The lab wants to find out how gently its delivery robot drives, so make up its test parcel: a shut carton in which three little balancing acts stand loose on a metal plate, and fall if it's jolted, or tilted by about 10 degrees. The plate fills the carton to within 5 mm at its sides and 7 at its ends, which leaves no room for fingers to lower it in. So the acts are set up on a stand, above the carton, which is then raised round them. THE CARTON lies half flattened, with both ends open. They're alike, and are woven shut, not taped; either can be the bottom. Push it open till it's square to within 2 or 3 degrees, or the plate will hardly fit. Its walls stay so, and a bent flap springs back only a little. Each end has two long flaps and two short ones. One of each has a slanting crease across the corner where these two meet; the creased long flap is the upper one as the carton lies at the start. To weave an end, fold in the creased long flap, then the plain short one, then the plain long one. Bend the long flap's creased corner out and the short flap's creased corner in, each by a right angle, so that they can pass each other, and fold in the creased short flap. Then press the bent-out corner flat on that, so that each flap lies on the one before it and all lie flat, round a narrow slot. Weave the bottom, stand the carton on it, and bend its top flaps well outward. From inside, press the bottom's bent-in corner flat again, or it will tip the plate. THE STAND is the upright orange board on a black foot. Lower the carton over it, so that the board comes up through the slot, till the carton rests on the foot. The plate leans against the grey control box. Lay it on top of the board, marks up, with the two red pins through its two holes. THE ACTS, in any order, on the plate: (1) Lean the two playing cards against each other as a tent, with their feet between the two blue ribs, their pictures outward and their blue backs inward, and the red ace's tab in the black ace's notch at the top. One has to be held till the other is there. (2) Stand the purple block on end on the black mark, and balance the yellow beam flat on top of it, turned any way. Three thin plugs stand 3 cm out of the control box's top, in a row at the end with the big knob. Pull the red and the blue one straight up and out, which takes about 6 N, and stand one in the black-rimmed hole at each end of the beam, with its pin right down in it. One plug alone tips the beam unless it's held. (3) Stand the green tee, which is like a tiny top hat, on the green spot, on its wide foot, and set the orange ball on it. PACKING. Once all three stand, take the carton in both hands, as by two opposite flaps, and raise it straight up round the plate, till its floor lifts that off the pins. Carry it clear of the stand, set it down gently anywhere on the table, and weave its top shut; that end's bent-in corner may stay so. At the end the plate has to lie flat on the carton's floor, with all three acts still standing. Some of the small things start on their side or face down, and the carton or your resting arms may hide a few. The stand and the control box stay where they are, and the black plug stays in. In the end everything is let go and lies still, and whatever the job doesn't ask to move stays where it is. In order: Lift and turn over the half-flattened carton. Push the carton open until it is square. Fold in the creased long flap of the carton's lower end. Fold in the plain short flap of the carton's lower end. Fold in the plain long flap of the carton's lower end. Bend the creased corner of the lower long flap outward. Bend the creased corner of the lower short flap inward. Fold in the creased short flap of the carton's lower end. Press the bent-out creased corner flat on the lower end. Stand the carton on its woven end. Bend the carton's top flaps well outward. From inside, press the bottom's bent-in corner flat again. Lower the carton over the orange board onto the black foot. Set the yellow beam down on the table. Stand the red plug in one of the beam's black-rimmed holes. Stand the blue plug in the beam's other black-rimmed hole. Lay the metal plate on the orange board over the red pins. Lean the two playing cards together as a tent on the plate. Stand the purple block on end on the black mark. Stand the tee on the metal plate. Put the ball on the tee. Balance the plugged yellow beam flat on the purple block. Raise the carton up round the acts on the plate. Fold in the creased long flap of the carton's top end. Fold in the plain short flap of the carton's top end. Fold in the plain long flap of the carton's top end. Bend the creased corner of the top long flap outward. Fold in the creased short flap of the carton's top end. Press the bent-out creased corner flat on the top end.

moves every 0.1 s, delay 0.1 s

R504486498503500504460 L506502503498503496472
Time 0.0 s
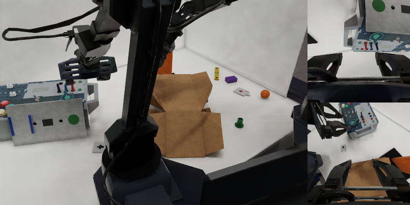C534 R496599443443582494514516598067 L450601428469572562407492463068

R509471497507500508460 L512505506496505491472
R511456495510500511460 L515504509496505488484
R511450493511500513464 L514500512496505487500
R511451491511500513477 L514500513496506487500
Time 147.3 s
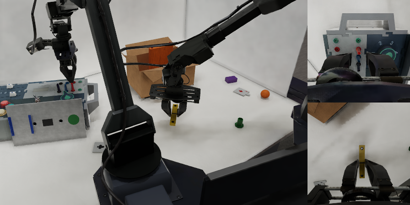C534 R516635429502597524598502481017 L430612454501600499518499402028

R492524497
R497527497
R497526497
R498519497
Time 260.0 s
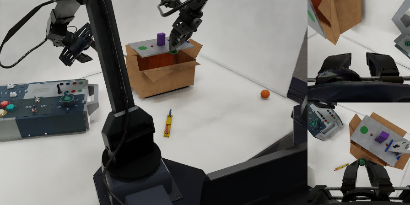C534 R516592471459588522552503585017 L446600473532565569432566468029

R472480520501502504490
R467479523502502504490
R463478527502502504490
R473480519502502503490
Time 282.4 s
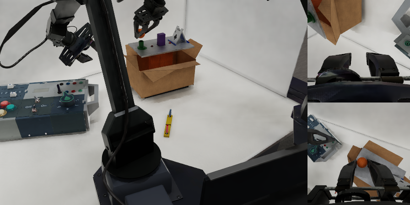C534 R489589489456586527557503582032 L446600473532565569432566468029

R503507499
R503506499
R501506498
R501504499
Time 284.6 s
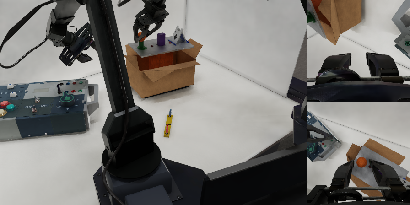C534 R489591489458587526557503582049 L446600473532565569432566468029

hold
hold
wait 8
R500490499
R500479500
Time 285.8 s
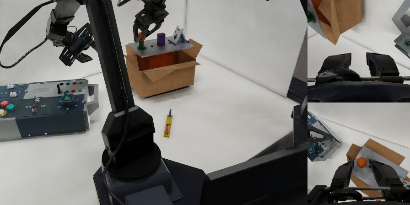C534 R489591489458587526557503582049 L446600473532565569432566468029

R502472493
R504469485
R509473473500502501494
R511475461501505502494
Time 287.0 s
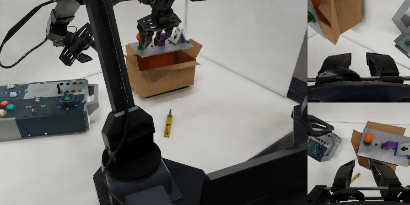C534 R498591468468588534580505560044 L446600473532565569432566468029

R512520473500514499500
R511518476500511499500
R511519474500511499500
R513523473499514499500
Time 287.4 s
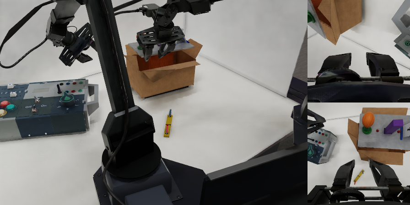C534 R501599459475589538590506544044 L446600473532565569432566468029

R511520476499511498500
R511522474500511497500
R514529473499514497500
R513528476499512496500
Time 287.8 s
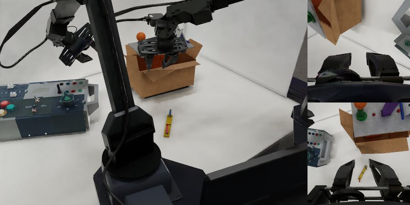C534 R503604452480589540595508529044 L446600473532565569432566468029

R513529475500512496500
R515532474499514496500
R514528476499511496500
R514528475500511496500
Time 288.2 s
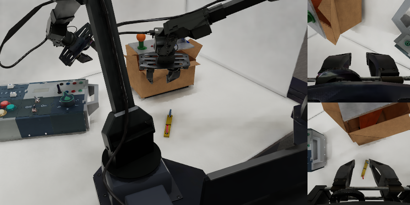C534 R505613444488590541599508511044 L446600473532565569432566468029

R516531474499514496500
R515528477500511495500
R515529476499511496500
R515529478499511496500
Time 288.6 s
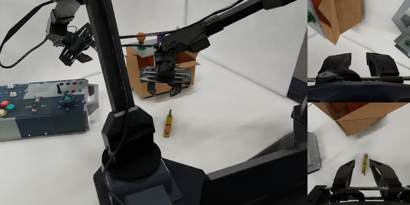C534 R508620436496591541600507495044 L446600473532565569432566468029

R515529479499511496500
R513522484500507496500
R510520490501503497500
R509520494501501497500
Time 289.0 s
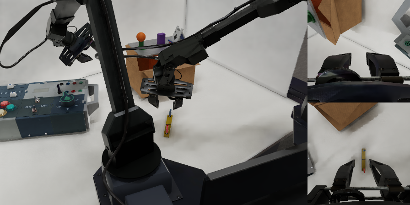C534 R510628430501592539598506483044 L446600473532565569432566468029

R508520496501500497500
R508517497501500497500
R508515497501499497500
R508514497501499497500
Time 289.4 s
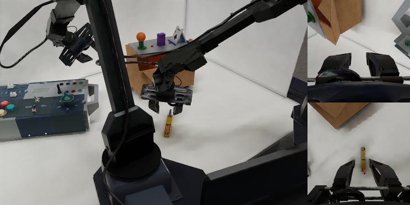C534 R510632430502592539598505481044 L446600473532565569432566468029

R508514497501499497500
R508514497501500497500
R508513496
R508509497
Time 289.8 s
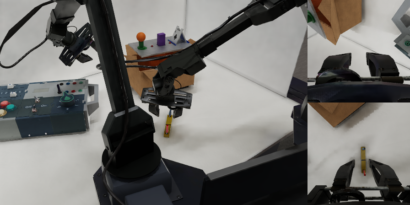C534 R510635430503592539598505480044 L446600473532565569432566468029

R507506497
R507505498
R508505498501499497500
R507505498
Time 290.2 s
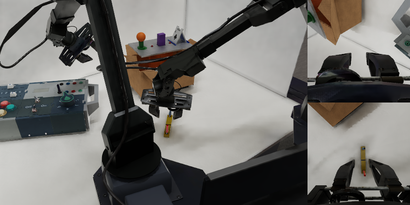C534 R511636429503592539598505480044 L446600473532565569432566468029

R506504498
R504503498
R503501499
hold
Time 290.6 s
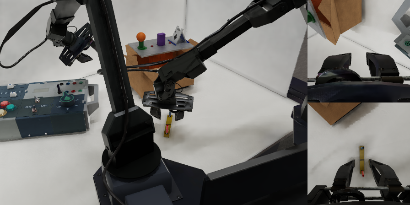C534 R512637429505592540598503481044 L446600473532565569432566468029

hold
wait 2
R500506500
R500513500
R500516500
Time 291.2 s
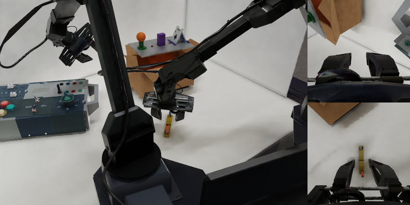C534 R512638429505592540598503481044 L446600473532565569432566468029

R500512500500499500500
R500510500
R500509500
R500508500
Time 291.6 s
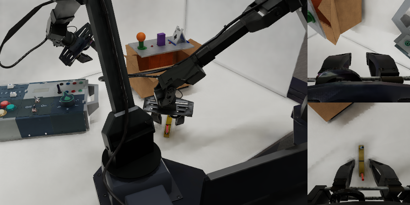C534 R512643429505591540598503482044 L446600473532565569432566468029

R500508500
R499508500
R499508500
R499504500
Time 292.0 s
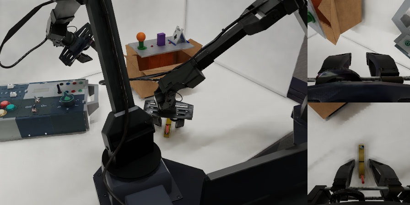C534 R512645429505591540598502482044 L446600473532565569432566468029

R499503500
R500503500
R500503500
R499503500
R500503500
R500503500
R500503500
R499502500
R500503500
R500503500
R499502500
R499502500
R500500500499500501486
R500497500499500501486
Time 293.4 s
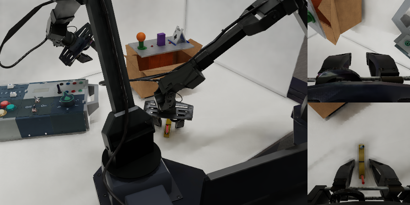C534 R512645429505591540598503482041 L446600473532565569432566468029

R500497500499500500483
R500496500499500500490
R499496501500500501482
R499496501500500501486
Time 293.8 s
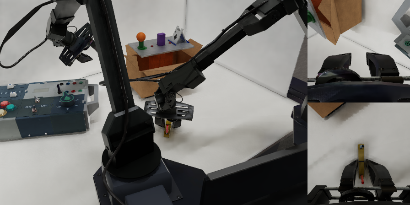C534 R513646429505592540598503482018 L446600473532565569432566468029

R499496501500500500492
R499496501500500500492
R499496501500500501492
R499496501
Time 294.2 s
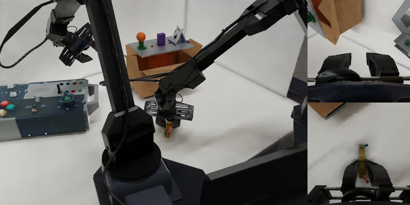C534 R513646429505592540598503482017 L446600473532565569432566468029

R498496501
R499496501
R499497501
R499498501
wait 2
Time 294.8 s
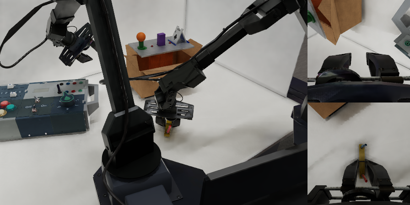C534 R512645429504592540598503482017 L446600473532565569432566468029

hold
R500500500500500500508
hold
R500501500500500500514
hold
R500501500500500500496
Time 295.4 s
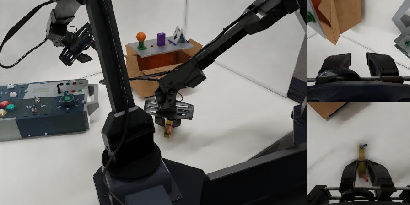C534 R512645429504592540598503482029 L446600473532565569432566468029

R500501500500500499491
hold
R500501500500500500506
R500501500500500500506
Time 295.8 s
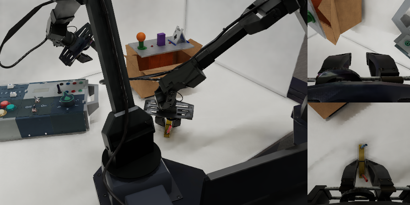C534 R513645429504591540598503482022 L446600473532565569432566468029

hold
hold
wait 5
R500501500500500500494
R500501500499500500494
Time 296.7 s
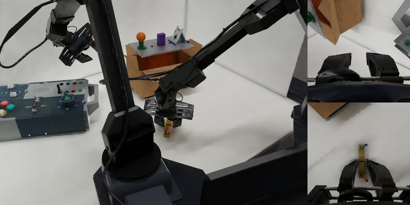C534 R512645429504592540598503482025 L446600473532565569432566468029

hold
hold
hold
hold
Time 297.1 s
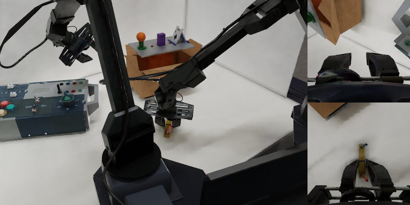C534 R512645428504592540598503482021 L446600473532565569432566468029

hold
hold
R500500500500500500493
R500500499500500500493
R500500499500500500495
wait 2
R500500500500500500490
hold
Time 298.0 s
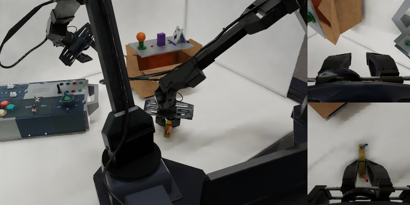C534 R512645429504592539598503482018 L446600473532565569432566468029

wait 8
R500495500
R500490500
R499485500
R498481500
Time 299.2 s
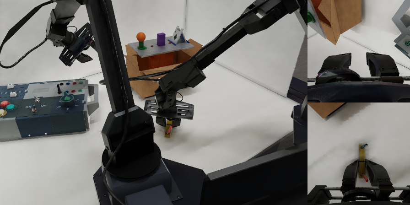C534 R513644429505592539598502482017 L446600473532565569432566468029

R497484500
R498489500
R498491500
R497492500
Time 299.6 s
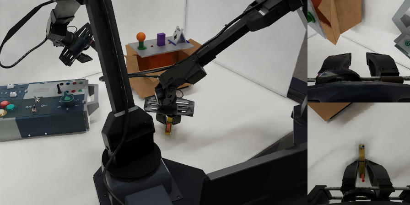C534 R513642429505592539598502482017 L446600473532565569432566468029

R498493500
R498493500
R498494500
R499497500
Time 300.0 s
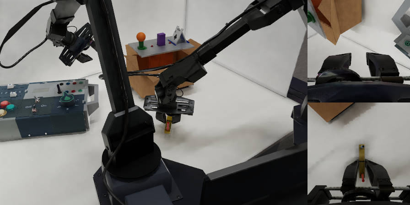C534 R513640429504592539598503482017 L446600473532565569432566468029

hold
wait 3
R500487502
R500474505
R500459513500497500490
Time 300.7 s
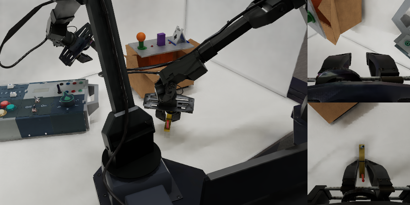C534 R512636429504592540598503483017 L446600473532565569432566468029

R499452521500494500490
R498448528500494500490
R498448530500494501490
R497448530500493501490
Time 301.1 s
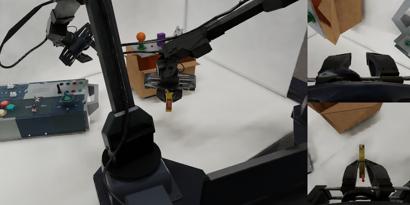C534 R513621435502592540600502491017 L446600473532565569432566468029

R496448530500492501490
R496448533500492501490
R496450535500492502490
R496451537500491502490
